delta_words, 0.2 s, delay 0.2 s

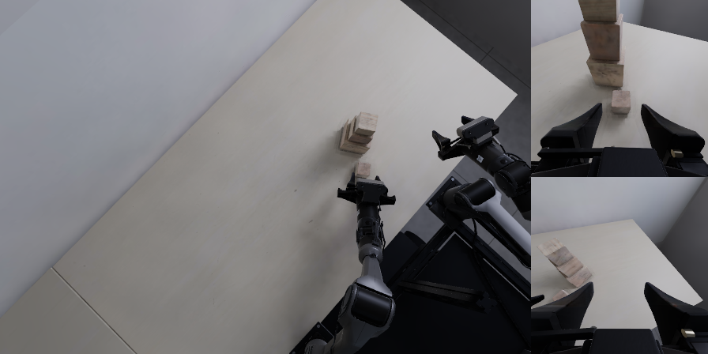R 494 1099 329, -33 63 71, 90 -2 44, 83. L 298 1257 219, 11 58 81, 99 1 -14, 65. Camera 1321, 0 98 18, 100 0 0

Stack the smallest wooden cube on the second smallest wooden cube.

R right 0 tipaway 0 open 1 L right 4 down 33 away 35 tipaway 0 close 1
